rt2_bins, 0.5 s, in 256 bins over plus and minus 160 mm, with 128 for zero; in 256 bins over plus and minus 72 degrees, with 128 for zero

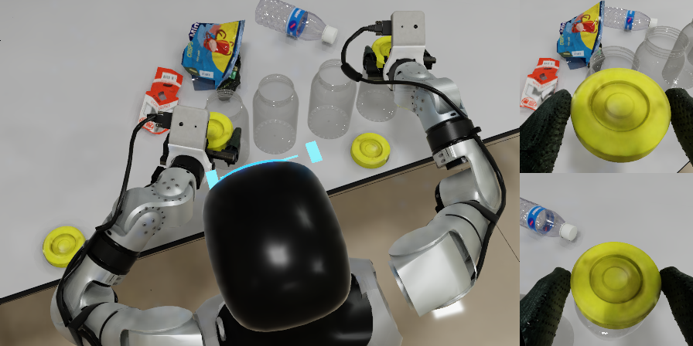R 435 -310 151, 84 -22 -50, -26 -97 0, 68. L 351 21 166, 80 -44 -39, -48 -88 2, 69. Camera -213 107 967, 50 -15 -85, -28 -96 0

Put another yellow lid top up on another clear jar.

0 128 128 122 128 128 128 44 128 128 128 128 128 128 41
